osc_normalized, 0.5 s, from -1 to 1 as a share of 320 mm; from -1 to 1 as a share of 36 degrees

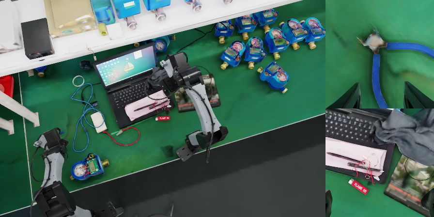R 273 -354 296, 45 1 -89, 1 -100 -1, 98. L 423 280 53, 46 26 -85, 51 -86 1, 44. Camera -89 -34 1274, 27 -20 -94, -60 -80 0

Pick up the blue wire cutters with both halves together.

[0.000, 0.000, 0.000, 0.000, 0.000, 0.000, -1.00, 0.024, 0.016, -0.095, 0.003, 0.000, 0.007, 0.09]
